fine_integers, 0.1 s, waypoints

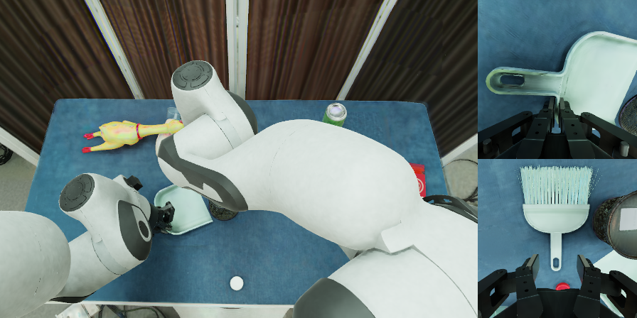R 551 57 90, -1 -3 -100, -98 18 0, 48. L 370 174 29, 1 -23 -97, 64 -75 19, 5. Camera 221 -31 873, 38 3 -93, 4 -100 -1
55127,5741,9013,19981,-23951,222,4794,36959,17436,2931,27427,9898,-1011,472

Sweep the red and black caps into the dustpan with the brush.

55245,5664,7532,19964,-23940,283,4783,37004,17428,2942,27395,10001,-1080,19
